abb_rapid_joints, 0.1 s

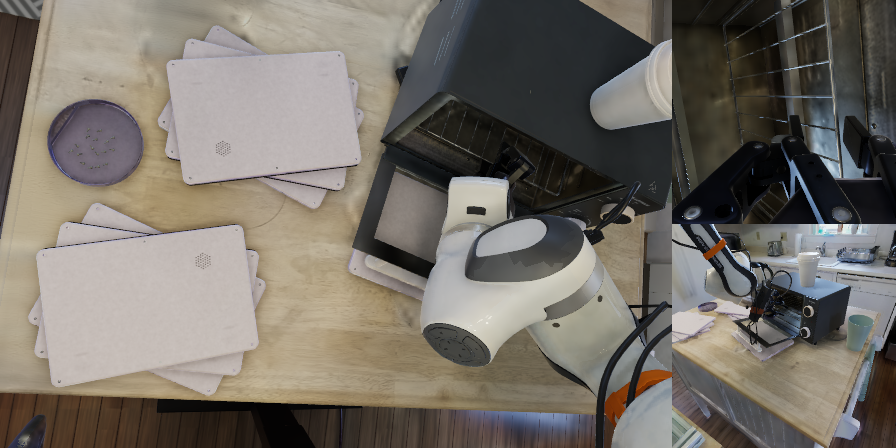R joints -8 21 -9 -129 -145 150 74, 598 -217 96, 67 -52 -53, -42 32 -85, 36. Camera 454 202 735, 7 -26 -96, -3 -97 26
MoveAbsJ [-7.6,21.4,-8.9,-128.7,-145.2,150.4,73.7], vmax, fine, tool0;
g_MoveTo 36.0;

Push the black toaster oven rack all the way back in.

MoveAbsJ [-7.3,20.5,-8.7,-131.1,-145.8,148.9,74.7], vmax, fine, tool0;
g_MoveTo 42.4;
